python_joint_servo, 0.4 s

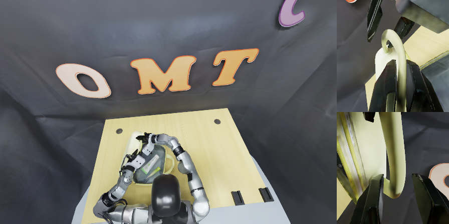R joints -117 -11 44 70 -15 -42 42, 372 166 337, 27 88 -39, 8 38 92, 30. L joints -33 87 30 -47 -78 66 7, 301 168 326, 94 -25 -22, -34 -67 -66, 9. Camera -62 -11 1094, 64 -1 -77, -6 -100 -3
right.servo_j([-2.049, -0.187, 0.761, 1.222, -0.263, -0.738, 0.730])
right.gripper.move(0.030)
left.servo_j([-0.581, 1.527, 0.523, -0.824, -1.358, 1.150, 0.124])
left.gripper.move(0.009)

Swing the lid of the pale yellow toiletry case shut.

right.servo_j([-2.055, -0.176, 0.776, 1.259, -0.282, -0.763, 0.717])
right.gripper.move(0.008)
left.servo_j([-0.587, 1.533, 0.519, -0.823, -1.373, 1.152, 0.135])
left.gripper.move(0.003)
